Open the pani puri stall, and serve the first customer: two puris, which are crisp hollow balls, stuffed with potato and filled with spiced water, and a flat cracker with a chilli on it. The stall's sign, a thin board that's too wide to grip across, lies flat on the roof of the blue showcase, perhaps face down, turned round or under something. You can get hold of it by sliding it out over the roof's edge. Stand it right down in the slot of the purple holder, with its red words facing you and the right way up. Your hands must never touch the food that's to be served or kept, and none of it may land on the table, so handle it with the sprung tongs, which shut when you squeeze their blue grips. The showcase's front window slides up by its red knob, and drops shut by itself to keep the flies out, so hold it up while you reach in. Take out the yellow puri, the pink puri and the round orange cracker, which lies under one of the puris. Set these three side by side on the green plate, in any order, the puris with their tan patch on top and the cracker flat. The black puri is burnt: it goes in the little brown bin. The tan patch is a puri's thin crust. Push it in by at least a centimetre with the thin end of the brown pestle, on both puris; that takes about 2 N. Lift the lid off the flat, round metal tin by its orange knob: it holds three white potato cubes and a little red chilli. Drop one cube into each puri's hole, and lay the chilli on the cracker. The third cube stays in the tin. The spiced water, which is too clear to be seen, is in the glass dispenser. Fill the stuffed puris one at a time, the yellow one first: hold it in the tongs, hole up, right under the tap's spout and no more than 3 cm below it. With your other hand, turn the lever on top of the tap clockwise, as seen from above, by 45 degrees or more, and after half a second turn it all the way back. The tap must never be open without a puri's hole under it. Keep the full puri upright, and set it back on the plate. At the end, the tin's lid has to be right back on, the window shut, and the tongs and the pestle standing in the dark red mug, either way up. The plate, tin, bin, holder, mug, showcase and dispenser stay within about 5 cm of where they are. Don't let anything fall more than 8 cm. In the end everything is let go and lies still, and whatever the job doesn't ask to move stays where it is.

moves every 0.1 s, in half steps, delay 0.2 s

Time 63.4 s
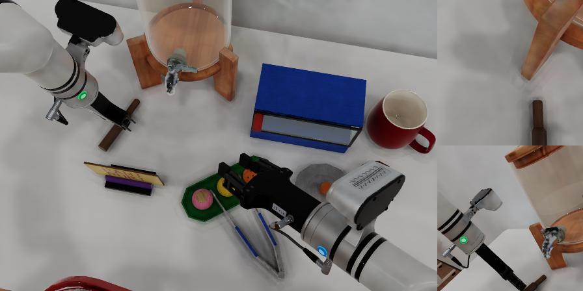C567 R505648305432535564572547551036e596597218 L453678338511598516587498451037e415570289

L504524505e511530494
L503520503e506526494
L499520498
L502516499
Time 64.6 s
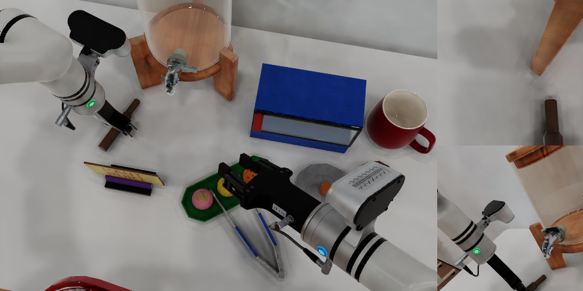C567 R505648305432535564572546551036e596597218 L452687340508598515587500450037e421578288

hold
L503506503
L506514504
L505510503
L506502500
L503498501502502499473
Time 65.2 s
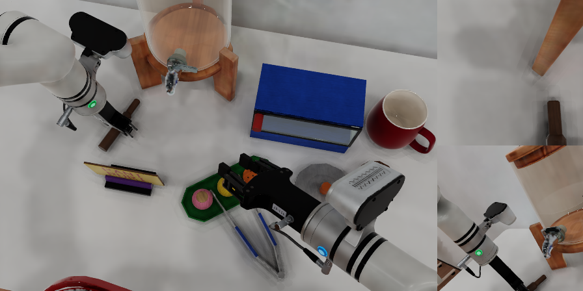C567 R505648305432535564572546551036e596597218 L452689340508598515587500450037e422580288

L503498501502502499473
L496500501500500500482
L494500502500500500493
L500500500500500500493
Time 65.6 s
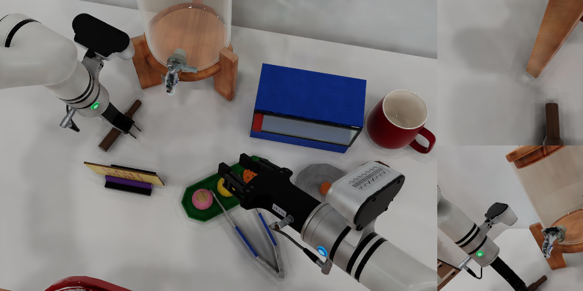C567 R505648305432535564572546551036e596597218 L453689340509598516586500450017e422580288

L502500499500500500493
hold
hold
R485500501 L500472500
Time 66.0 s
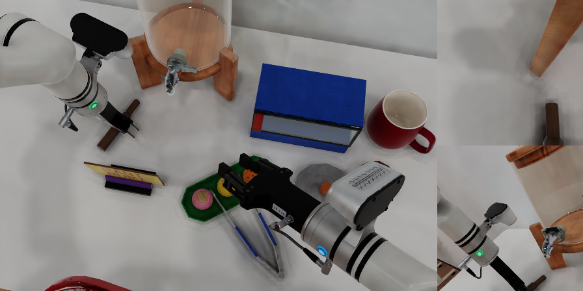C567 R505648305432535564572546551036e596597218 L453689340509598516587500450017e422579288

R470500504 L502446499
R462496506 L504438501499492498490
R460494507 L510444497498482494490
R476496504 L520460489495474491504
R492494501 L527470485495468491500
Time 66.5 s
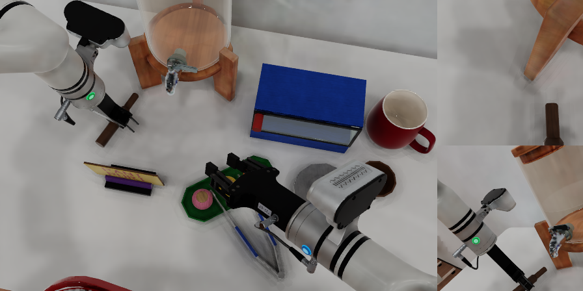C567 R499648306432536564572546551036e593601218 L454680339510598515589498455017e418574289

L530474482492464490490
L530474482492466490490
L530474482492466490504
L532474481492468490500
